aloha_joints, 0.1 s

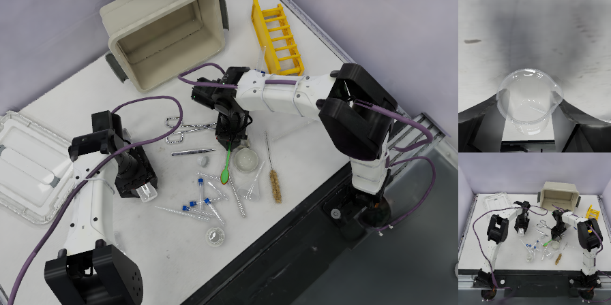R joints 22 118 82 -56 -3 71, 314 -128 21, -5 5 -100, 75 66 -1, 5. L joints -25 138 114 -70 2 -16, 368 118 19, -8 1 -100, -16 -99 0, 43. Camera 149 5 791, 19 -15 -97, -64 -77 -1
[-0.441, 2.403, 1.983, -1.227, 0.027, -0.279, 0.46, 0.386, 2.061, 1.427, -0.981, -0.057, 1.246, 0.06]

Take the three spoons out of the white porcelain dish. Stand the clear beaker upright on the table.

[-0.438, 2.392, 2.099, -1.360, 0.026, -0.276, 0.32, 0.384, 2.014, 1.519, -1.106, -0.050, 1.244, 0.00]
